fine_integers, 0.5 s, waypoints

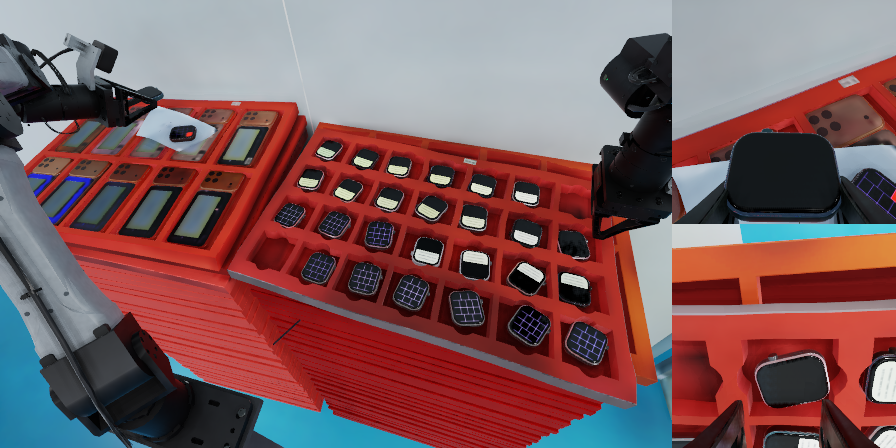R 372 -187 29, 1 2 -100, -100 9 -1, 39. L 465 611 124, 82 -33 -47, -39 -92 -2, 49. Camera -19 30 465, 57 27 -77, 27 -95 -14
37237,-18735,2902,-21050,23066,53,3895,46467,61055,12367,24930,-5197,14969,4868

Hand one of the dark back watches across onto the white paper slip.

36552,-19050,2576,-21237,23274,162,3908,46451,63001,12530,25536,-3496,14991,3828
